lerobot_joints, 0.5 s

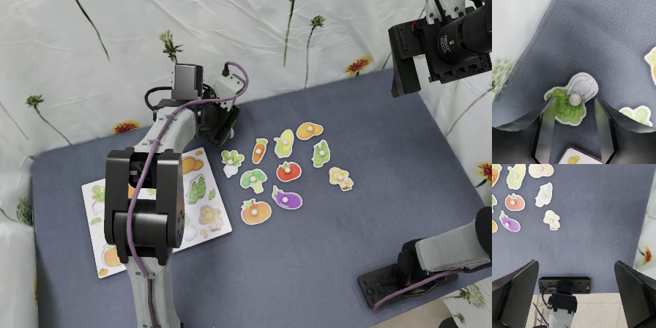R joints -11 86 111 -88 -5 -9, 272 -293 316, 46 0 -89, -1 -100 0, 87. L joints -21 127 90 -21 24 31, 458 19 23, 31 -55 -78, -86 -51 2, 43. Camera -13 106 822, 41 -13 -90, -31 -95 0
{"right_j1.pos": -10.8, "right_j2.pos": 85.8, "right_j3.pos": 111.1, "right_j4.pos": -88.5, "right_j5.pos": -4.8, "right_j6.pos": -9.3, "right_grip.pos": 99, "left_j1.pos": -21.0, "left_j2.pos": 126.6, "left_j3.pos": 90.2, "left_j4.pos": -21.5, "left_j5.pos": 23.7, "left_j6.pos": 30.7, "left_grip.pos": 50}

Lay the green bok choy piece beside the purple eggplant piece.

{"right_j1.pos": -10.8, "right_j2.pos": 85.8, "right_j3.pos": 111.1, "right_j4.pos": -88.5, "right_j5.pos": -4.8, "right_j6.pos": -9.3, "right_grip.pos": 100, "left_j1.pos": -21.2, "left_j2.pos": 126.7, "left_j3.pos": 90.8, "left_j4.pos": -21.8, "left_j5.pos": 23.1, "left_j6.pos": 32.1, "left_grip.pos": 50}
